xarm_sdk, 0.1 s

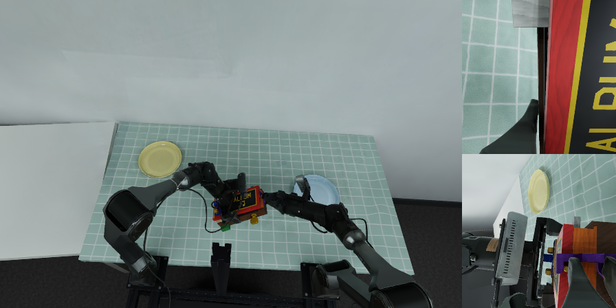R 209 -93 201, 41 79 -46, -10 -46 -88, 22. L 192 3 129, -19 -53 -83, -97 -2 24, 87. Camera -141 30 1025, 53 1 -85, 6 -100 3
right.set_servo_cartesian([209.2, -92.8, 200.9, -117.4, -6.0, -24.2])
right.set_gripper_position(187)
left.set_servo_cartesian([191.6, 3.2, 129.1, 164.0, -30.7, -80.7])
left.set_gripper_position(739)

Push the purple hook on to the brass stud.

right.set_servo_cartesian([213.9, -97.9, 202.3, -117.3, -6.5, -25.6])
right.set_gripper_position(265)
left.set_servo_cartesian([190.8, 5.7, 127.1, 164.2, -29.8, -81.4])
left.set_gripper_position(631)
